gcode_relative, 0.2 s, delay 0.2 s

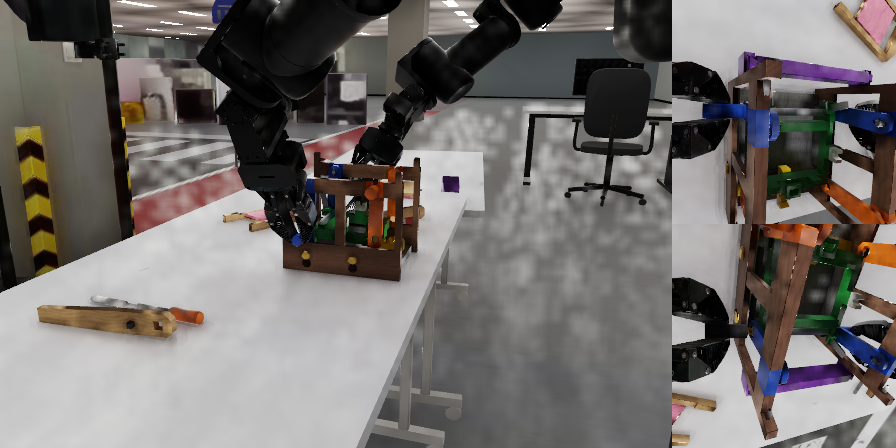R 454 -161 70, 43 51 -75, 88 -4 48, 16. L 467 55 73, -9 -49 -87, -100 3 8, 16. Camera 174 842 318, 27 -92 -27, -96 -28 0

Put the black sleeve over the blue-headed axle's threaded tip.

T1 G91 G1 X0.7 Y0.1 Z0.3 A-0.1 B4.9 C0.0 S0.0
T2 G91 G1 X-1.0 Y-0.2 Z-0.9 A-0.2 B-8.4 C-0.3 S0.0
